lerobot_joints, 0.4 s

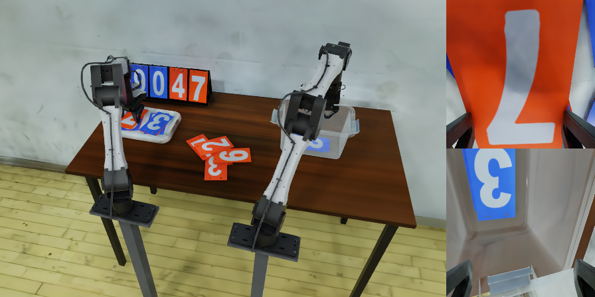R joints -15 134 146 -86 0 -107, 482 -358 188, 27 -7 -96, 96 4 27, 86. L joints 22 132 110 -68 -1 31, 412 403 40, 0 2 -100, -15 -99 -2, 74. Camera -619 -273 943, 71 19 -68, 26 -97 0
{"right_j1.pos": -14.7, "right_j2.pos": 133.9, "right_j3.pos": 145.9, "right_j4.pos": -85.5, "right_j5.pos": -0.1, "right_j6.pos": -106.7, "right_grip.pos": 87, "left_j1.pos": 22.4, "left_j2.pos": 131.6, "left_j3.pos": 109.7, "left_j4.pos": -67.6, "left_j5.pos": -1.0, "left_j6.pos": 31.0, "left_grip.pos": 75}

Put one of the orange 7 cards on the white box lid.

{"right_j1.pos": -14.7, "right_j2.pos": 133.9, "right_j3.pos": 145.9, "right_j4.pos": -85.5, "right_j5.pos": -0.1, "right_j6.pos": -106.7, "right_grip.pos": 88, "left_j1.pos": 22.4, "left_j2.pos": 131.6, "left_j3.pos": 109.6, "left_j4.pos": -67.6, "left_j5.pos": -1.0, "left_j6.pos": 31.1, "left_grip.pos": 99}
